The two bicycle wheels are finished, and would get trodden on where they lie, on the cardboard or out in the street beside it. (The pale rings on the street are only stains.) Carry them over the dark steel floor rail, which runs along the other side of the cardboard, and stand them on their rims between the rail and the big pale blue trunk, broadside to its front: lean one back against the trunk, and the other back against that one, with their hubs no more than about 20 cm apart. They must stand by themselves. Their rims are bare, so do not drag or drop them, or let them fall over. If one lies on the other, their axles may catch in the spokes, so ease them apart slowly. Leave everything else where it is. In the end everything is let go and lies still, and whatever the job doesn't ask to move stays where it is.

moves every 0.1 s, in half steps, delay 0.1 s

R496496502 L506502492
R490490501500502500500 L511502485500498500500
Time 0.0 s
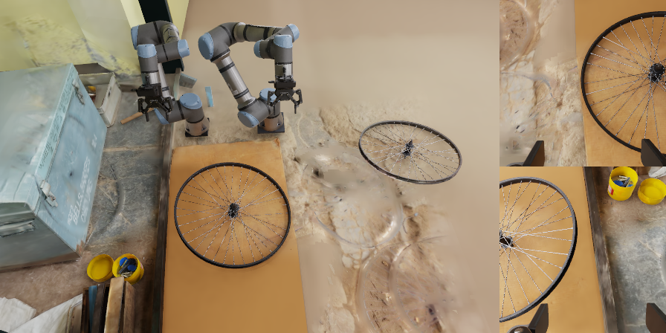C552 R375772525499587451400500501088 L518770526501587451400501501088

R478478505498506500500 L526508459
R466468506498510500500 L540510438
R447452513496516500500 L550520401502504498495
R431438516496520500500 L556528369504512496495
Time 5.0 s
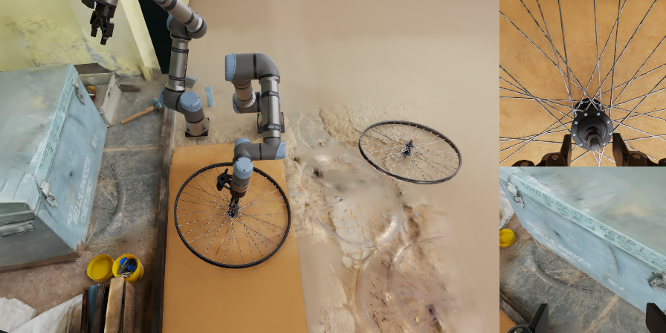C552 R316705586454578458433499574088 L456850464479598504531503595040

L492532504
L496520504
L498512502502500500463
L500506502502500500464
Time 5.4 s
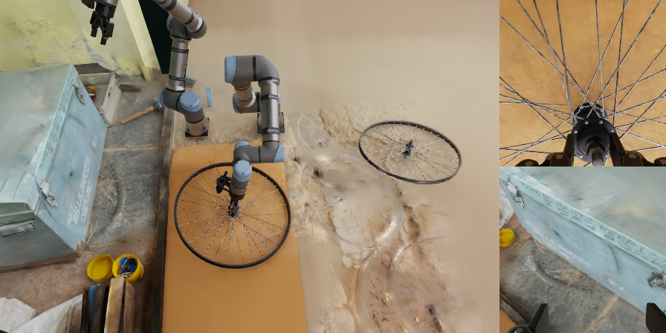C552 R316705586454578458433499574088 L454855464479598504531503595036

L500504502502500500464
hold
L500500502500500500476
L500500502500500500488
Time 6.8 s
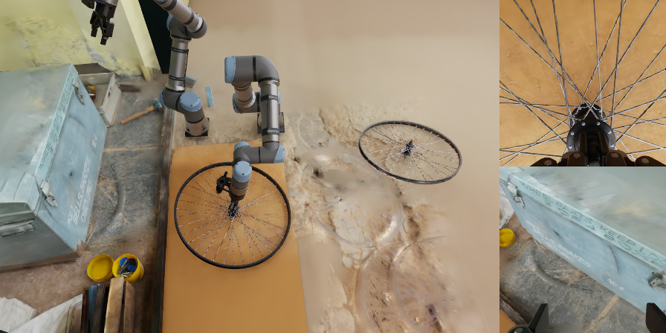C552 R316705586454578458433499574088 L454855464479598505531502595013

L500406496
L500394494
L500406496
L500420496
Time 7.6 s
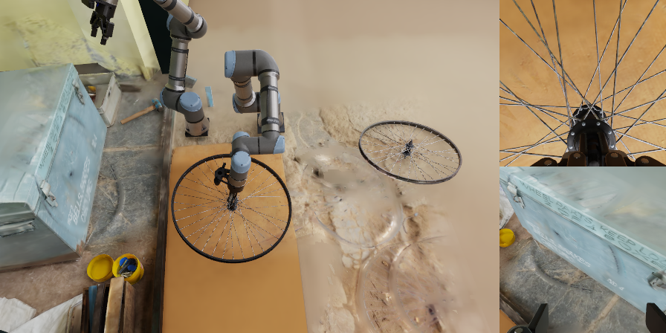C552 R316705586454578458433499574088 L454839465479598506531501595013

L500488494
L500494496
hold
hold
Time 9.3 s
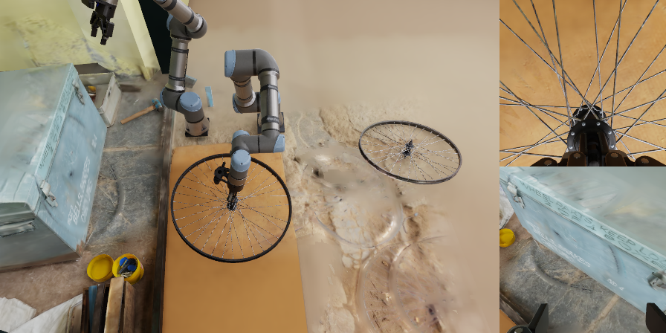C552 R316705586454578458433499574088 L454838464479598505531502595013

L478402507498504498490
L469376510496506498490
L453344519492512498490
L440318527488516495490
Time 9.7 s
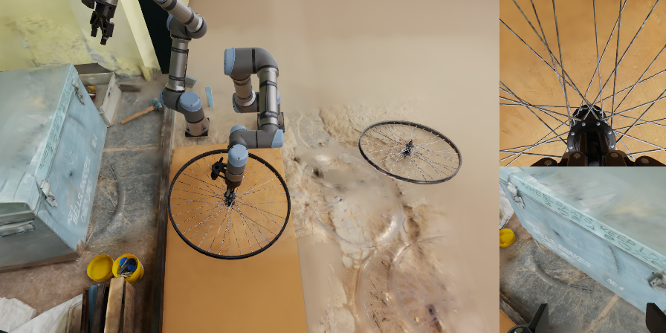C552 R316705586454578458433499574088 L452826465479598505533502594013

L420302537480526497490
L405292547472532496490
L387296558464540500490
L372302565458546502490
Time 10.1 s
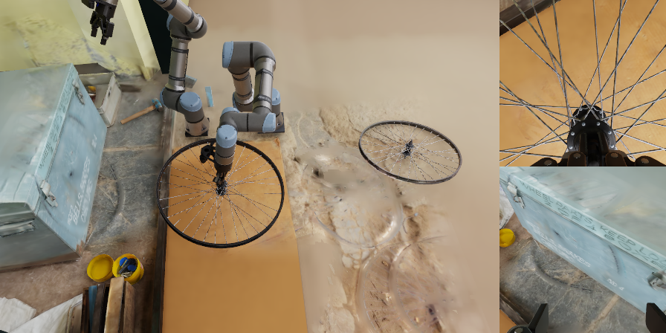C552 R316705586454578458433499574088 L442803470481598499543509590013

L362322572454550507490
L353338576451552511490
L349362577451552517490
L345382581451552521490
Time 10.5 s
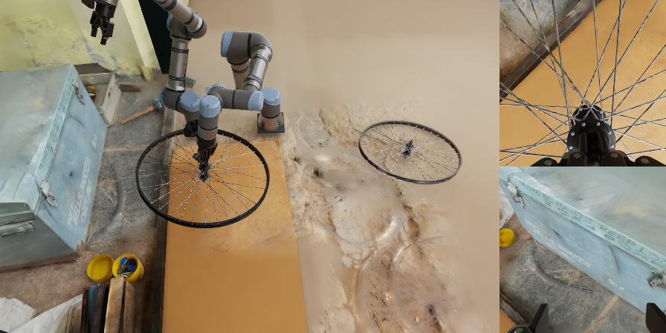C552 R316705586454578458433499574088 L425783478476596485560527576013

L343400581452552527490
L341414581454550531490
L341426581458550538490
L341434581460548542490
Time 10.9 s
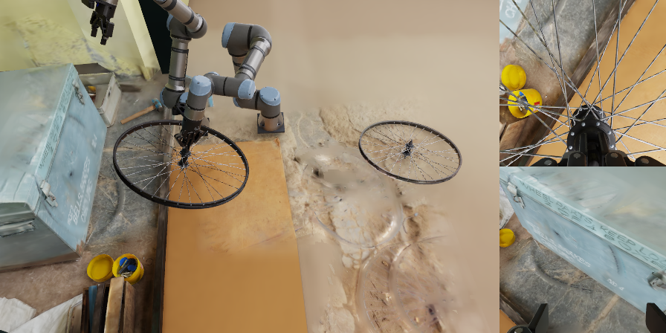C552 R316705586454578458433499574088 L406772487461588474569547555013

L339444579463546546490
L337450579467546550490
L333460579471544554490
L329468580473544557490
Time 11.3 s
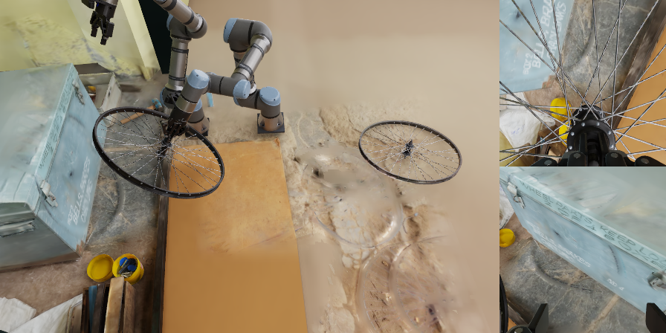C552 R316705586454578458433499574088 L387766496440574472567567533013

L321482584477542559490
L315496586479540559490
L305518589480538561490
L296534592482536563490
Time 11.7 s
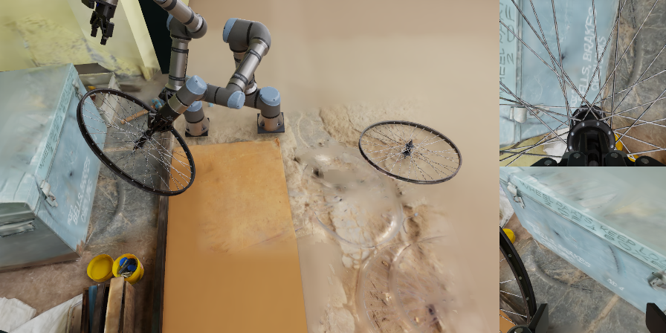C552 R316705586454578458433499574088 L367764504421557476554582517013

L292554592486534561490
L290572592489532559490
L292588590491526554490
L293600586493522548490
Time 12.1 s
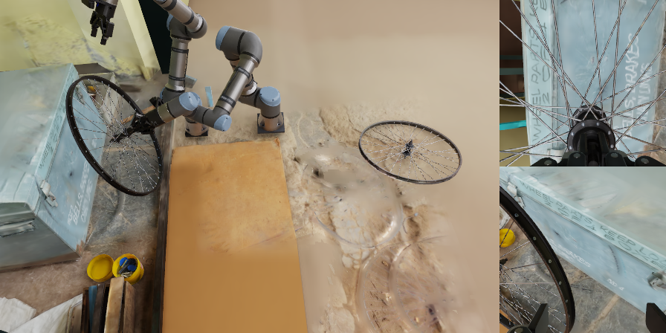C552 R316705586454578458433499574088 L339772515406531487531595505013

L303604579496518542490
L311608573496514534490
L332602564499510526490
L348596557499508520490
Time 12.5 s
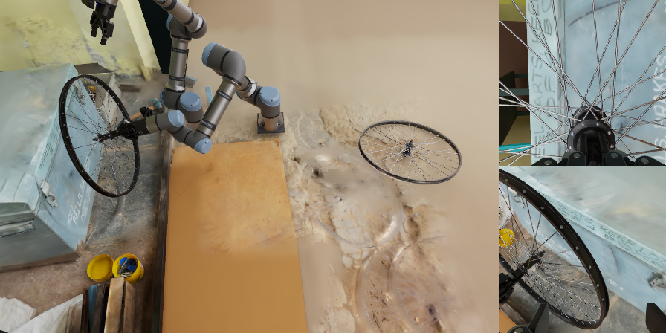C552 R316705586454578458433499574088 L315785524401515493515599502013

L367586548499506514490
L383576541497504510490
L396568534498502506490
L406562531
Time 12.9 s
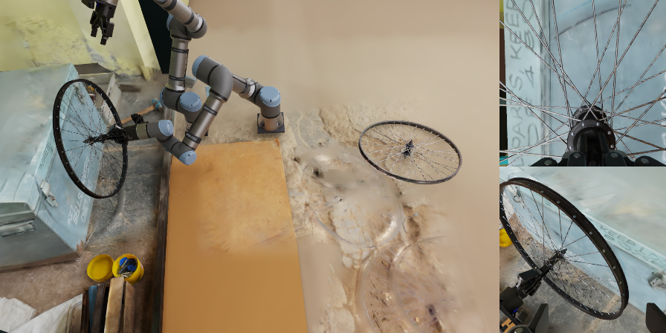C552 R316705586454578458433499574088 L300796529401510496510599501013

L414556527
L420552525
L435542520
L449532515
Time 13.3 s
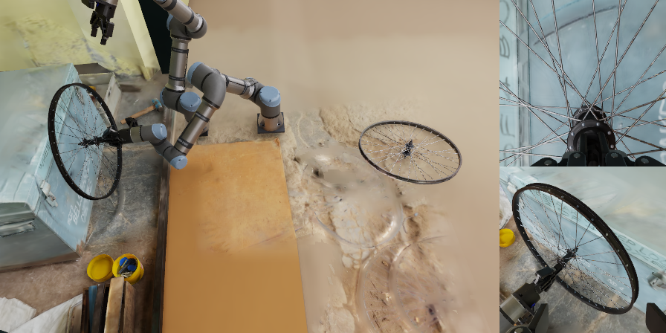C552 R316705586454578458433499574088 L290803532401510496510600501013

L465520510
L480510507
L488502503
L494498502
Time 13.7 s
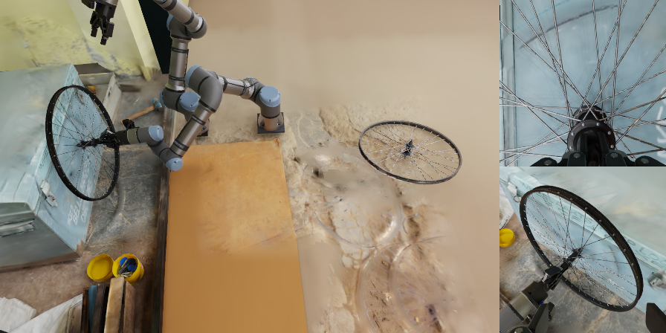C552 R316705586454578458433499574088 L286806533401510496510600501013

L496496502
L498494502
L498494502
L500494500
L500496500
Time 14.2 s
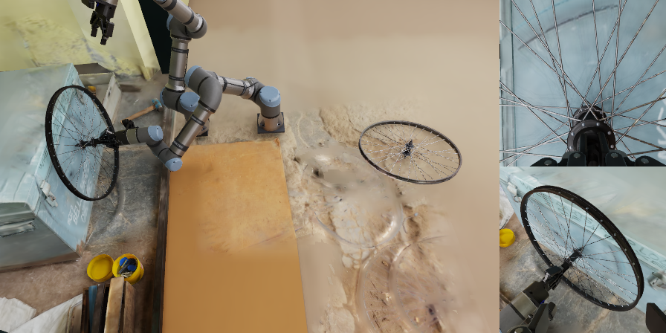C552 R316705586454578458433499574088 L285806534401510495509600500013

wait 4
L500502500
L498502500
L498504500
L496506500
L496508500
L496510500
L498510500
L498510500
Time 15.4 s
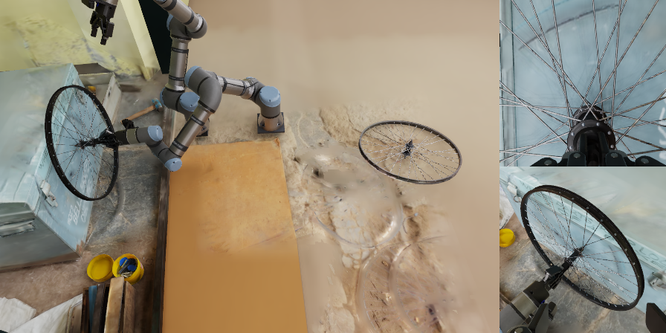C552 R316705586454578458433499574088 L285806534401509495509600500013

L498510500
L498510500
L498510500
L500510500
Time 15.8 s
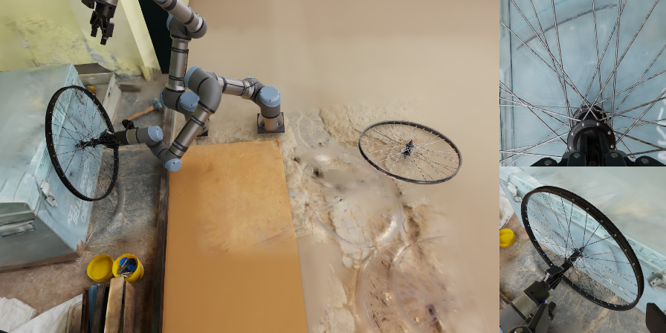C552 R316705586454578458433499574088 L285807533401509495509600500013

L500510500
L500510500
L500512500
L500514500
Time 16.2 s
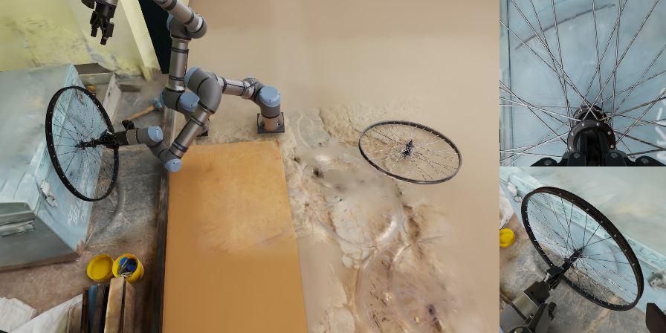C552 R316705586454578458433499574088 L285808533401509495509600500013

L500512500
L500512500
L500512500
L500514500
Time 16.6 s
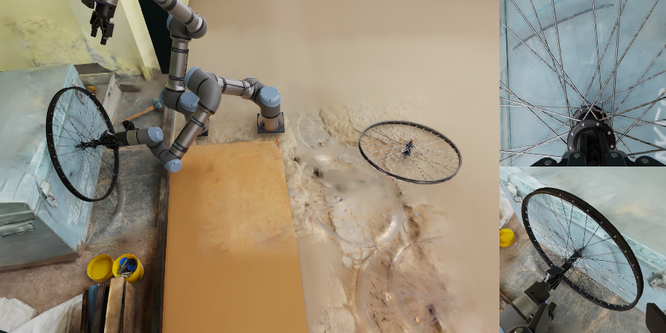C552 R316705586454578458433499574088 L285808533401509495509600500013

L500514500
L500514500
L500514500
L500514500
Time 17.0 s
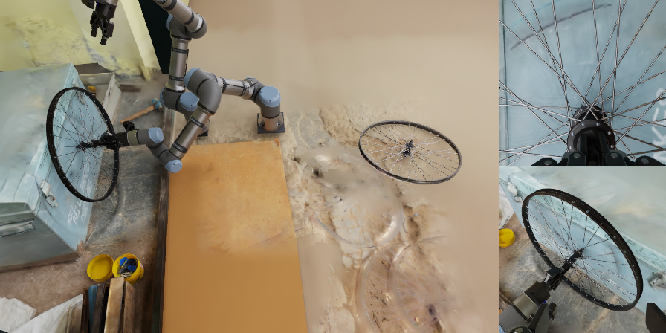C552 R316705586454578458433499574088 L285809533401509495509600500013

L500512500
L500514500
L500514500
L500514500
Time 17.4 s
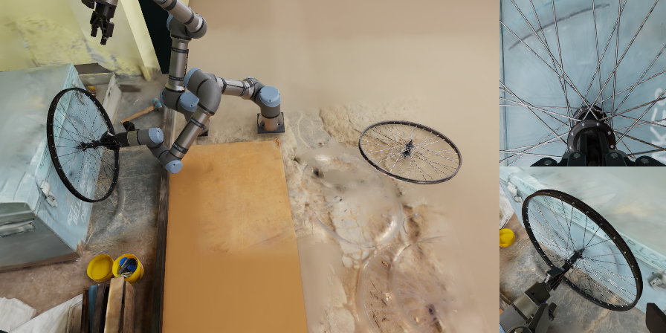C552 R316705586454578458433499574088 L285810533400509495509600500013

L500500500
L500500500500500500490
hold
hold
L500500500500500500527
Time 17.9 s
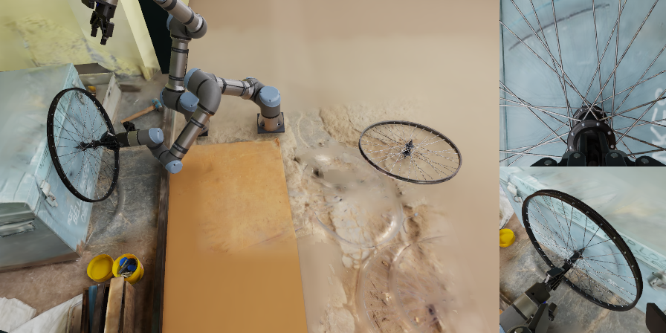C552 R316705586454578458433499574088 L285810534400508495509600500013

L500500500500500500527
L500500500500500500527
L500500500500500500527
L500504500500500500521
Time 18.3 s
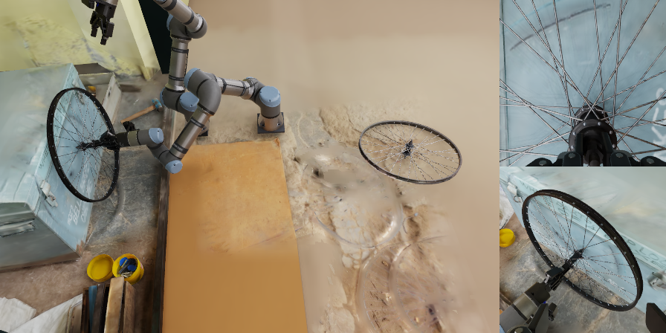C552 R316705586454578458433499574088 L285809534400508495508600499036

L500506500
L500506500
L500506500
L500506500
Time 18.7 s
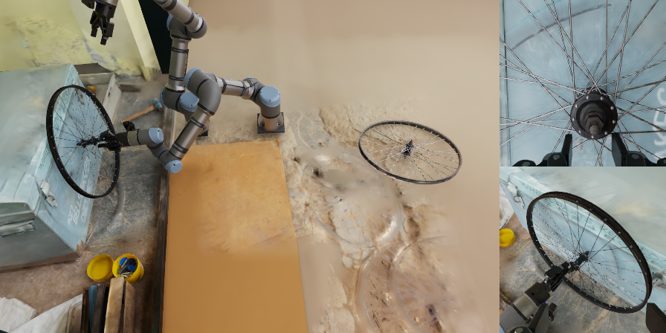C552 R316705586454578458433499574088 L285809534400508495508600499040

L500506500
L500504500
hold
hold
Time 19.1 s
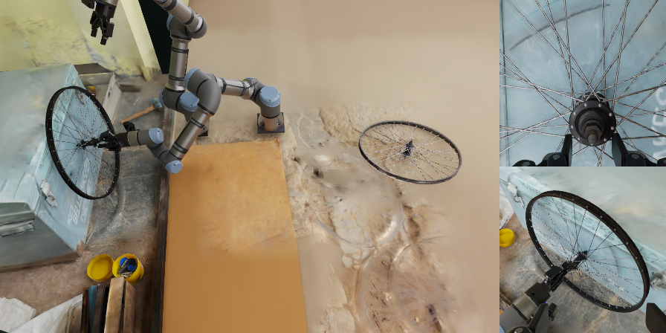C552 R316705586454578458433499574088 L285810534400508495508600499040

L510498501
L520496501
L548488501
L572476498
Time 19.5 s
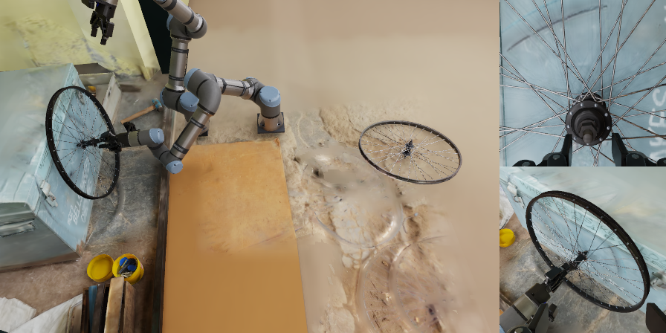C552 R316705586454578458433499574088 L286811534400509495509600500040

L613466492
L645458488500498498500
L678454474500496496500
L703452462502492494500
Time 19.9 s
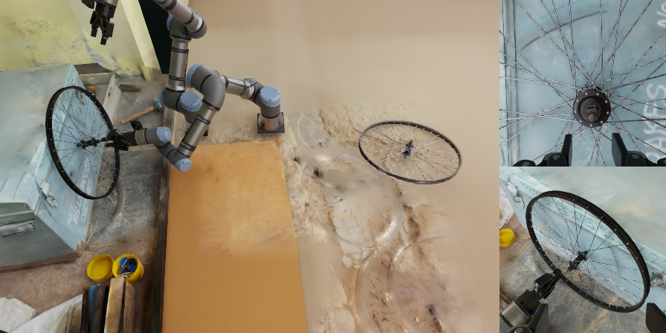C552 R316705586454578458433499574088 L297808533401509495509600500040

L714456438503484490500
L721460421505478488500
L718468400507470486500
L715476386507464484500
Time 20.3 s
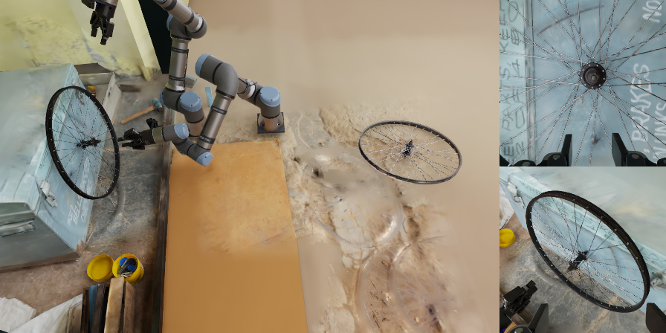C552 R316705586454578458433499574088 L322803526401513490513599502040

L712482374509458482500
L708488366511454481500
L708492364513450481500
L710496364513450481500
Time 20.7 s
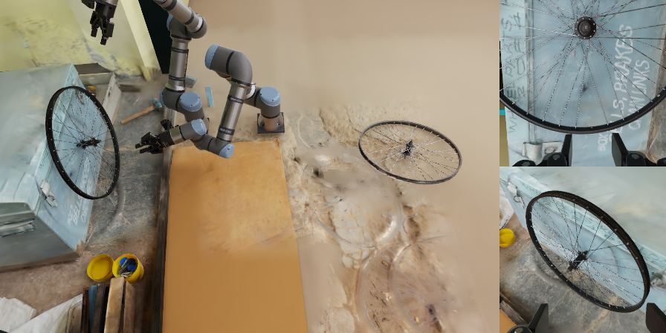C552 R316705586454578458433499574088 L351801509406522472520598510040

L714498370515450479500
L717502376517452479500
L723504387519454479500
L727506393521456479500
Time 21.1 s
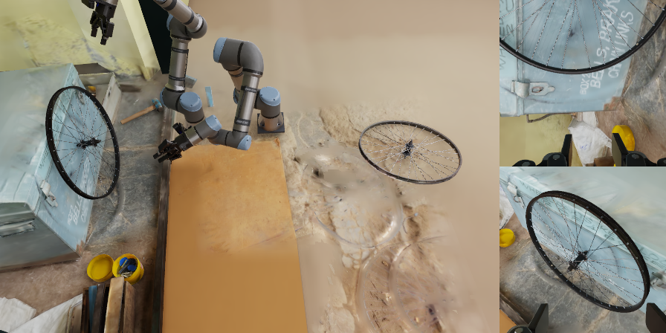C552 R316705586454578458433499574088 L373801495415530457524595519040

L730506403523456479500
L734508409525456479500
L735510419527456480500
L739512428527456480500
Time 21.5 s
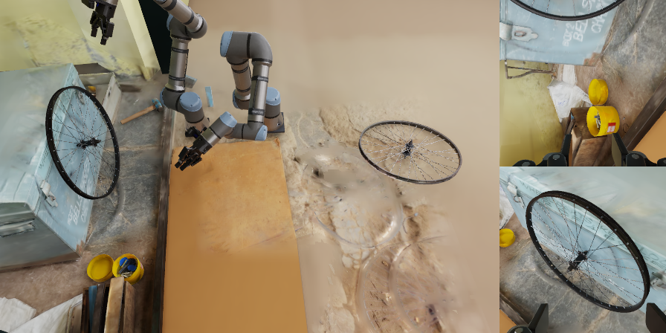C552 R316705586454578458433499574088 L404802481429544445528589535040

L742516440529456482505
L743518452529456482505
L746522466531456484505
L748524476533456484505
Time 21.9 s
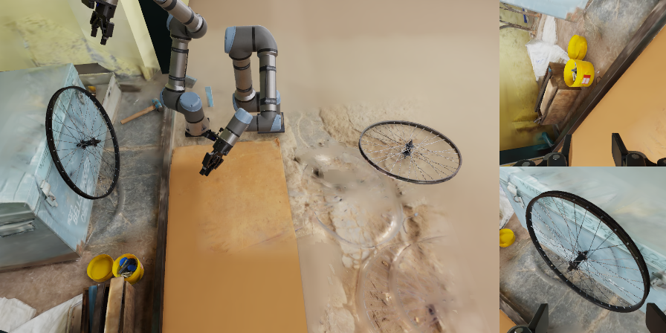C552 R316705586454578458433499574088 L429804474441554440527583549042

L749526490533454486500
L748526502535454488500
L747528516535454490500
L747528526535452490500
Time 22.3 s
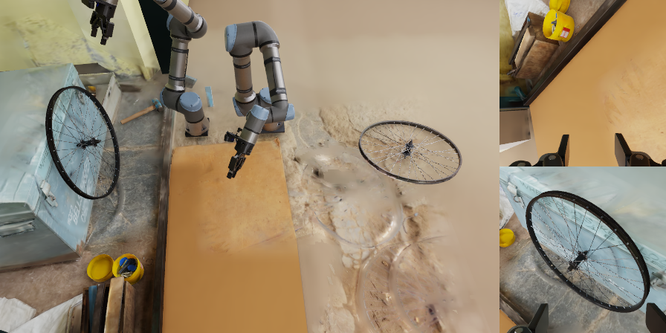C552 R316705586454578458433499574088 L463808472459568439520572566046

L744530540537452492500
L742532550536452494500
L739530562536452496500
L736530572536450498500
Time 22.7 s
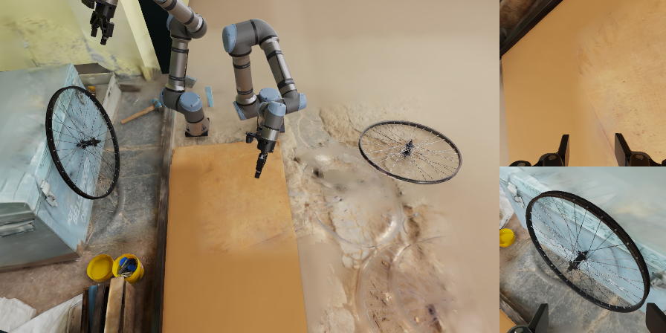C552 R316705586454578458433499574088 L492812477473578443507560579046

L732530583536450500500
L729530593538448500500
L724530603538448502500
L720530613538448504500
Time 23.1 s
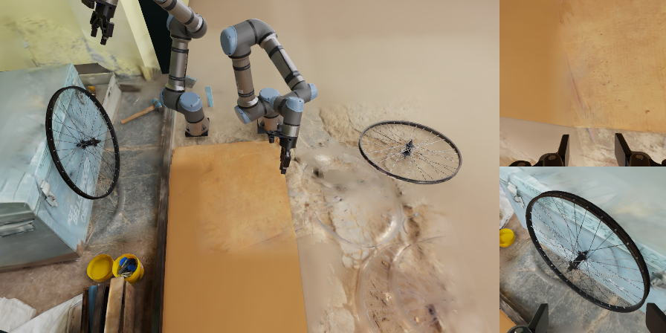C552 R316705586454578458433499574088 L520816487484586452490547588046

L715530621536446506500
L711530628536446508500
L705530636535444510500
L700530642535444512500
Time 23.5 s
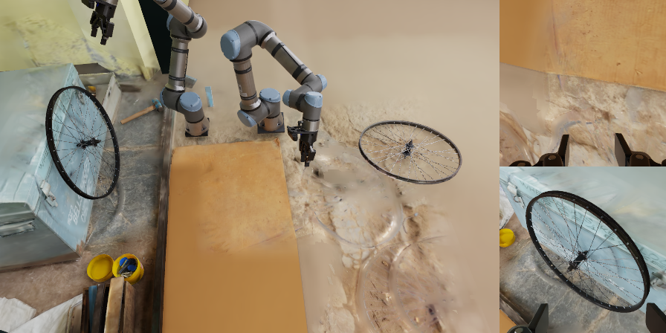C552 R316705586454578458433499574088 L546821501491592463469533589046

L696532647533444514500
L694532651531442516500
L691532655529442518505
L689534657527442518505
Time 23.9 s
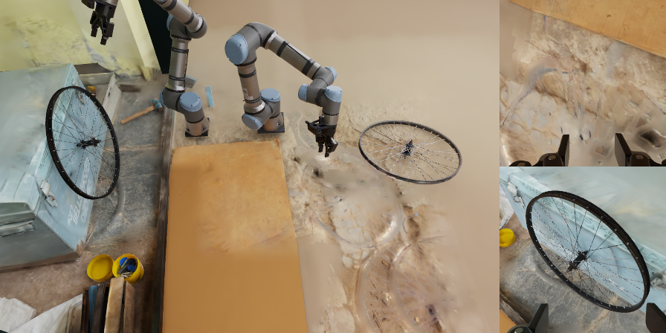C552 R316705586454578458433499574088 L567824516493596473449520584046

L687534657525442517505
L687536657523444517505
L690536653519446517500
L694538649515446515500
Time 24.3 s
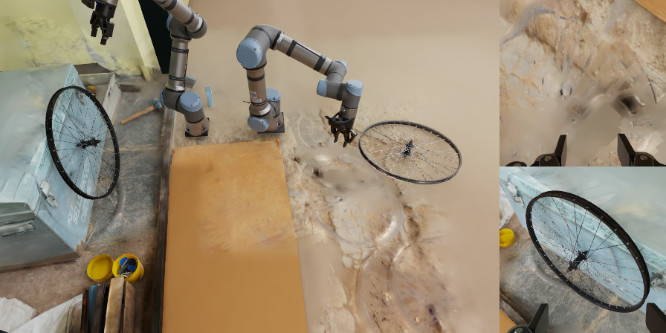C552 R316705586454578458433499574088 L589829535491598482429507570051

L698540642511450513500
L705542634509452511500
L709544626506456506500
L711546620504460504500
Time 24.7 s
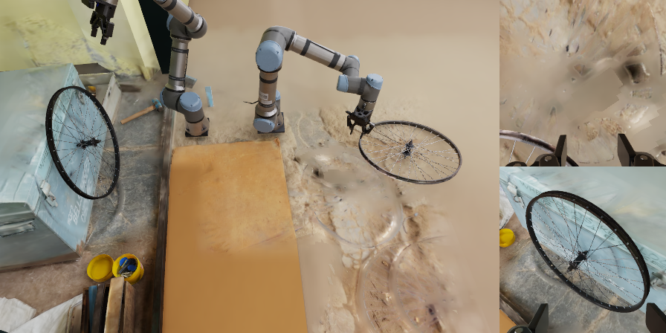C552 R316705586454578458433499574088 L616834553489598485415498552051

L714550614502462502500
L716552611500466500500
L716558609500468500500
L716560607500470500500
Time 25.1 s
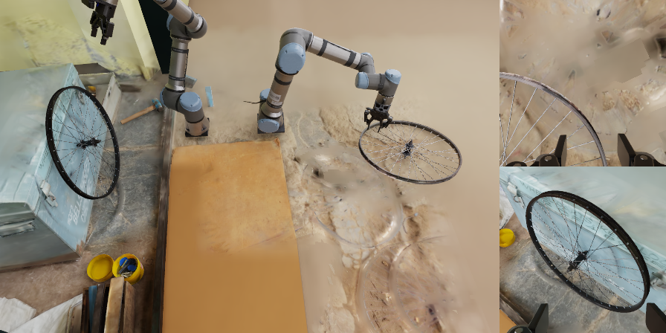C552 R316705586454578458433499574088 L638840565490598484408497540051

L716566605500474500500
L715572600500474500500
L713582596500478500500
L711588592500480498500
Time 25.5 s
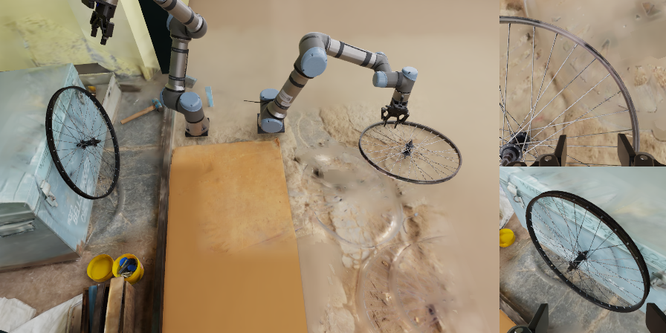C552 R316705586454578458433499574088 L665848577491598483404496529051

L700596584500482498500
L686600575500484498500
L659596557500488500500
L634590544500492500500
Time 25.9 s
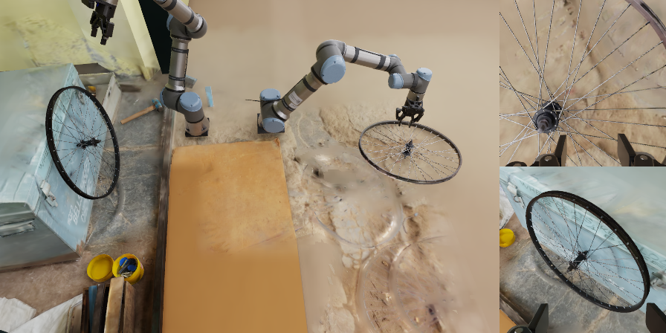C552 R316705586454578458433499574088 L689859587493598483402497522051

L598572530
L571556520
L545536513
L528520508
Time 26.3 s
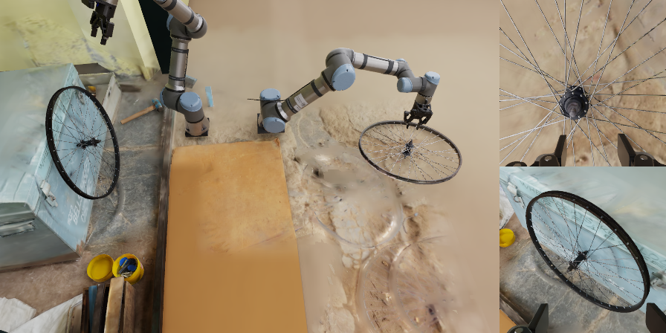C552 R316705586454578458433499574088 L703870591493598483402497519051

L516510505
L508504504
L504500504
L502498502
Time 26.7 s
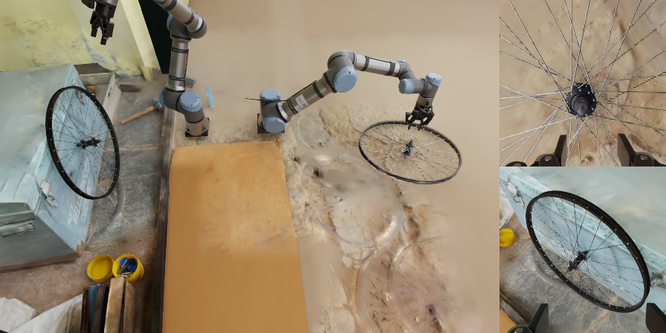C552 R316705586454578458433499574088 L704871591493598483402497519051

L502498502
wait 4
L500504496
L500510494
L503524486
L503536478
L504558468
L504576460
